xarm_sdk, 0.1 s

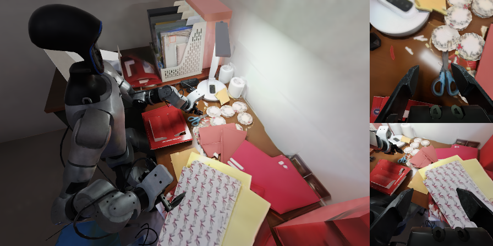R 160 -282 181, 75 33 -58, 37 -93 -5, 82. L 371 65 42, 63 19 -75, 27 -96 -2, 60. Camera 150 -427 647, 18 57 -80, 95 -30 0
right.set_servo_cartesian([159.8, -282.4, 180.7, -174.8, -54.3, 17.2])
right.set_gripper_position(850)
left.set_servo_cartesian([371.2, 65.3, 41.7, -178.7, -41.0, 14.6])
left.set_gripper_position(615)

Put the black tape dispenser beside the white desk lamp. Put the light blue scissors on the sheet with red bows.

left.set_servo_cartesian([354.5, 99.3, 48.3, -179.2, -41.5, 19.4])
left.set_gripper_position(623)
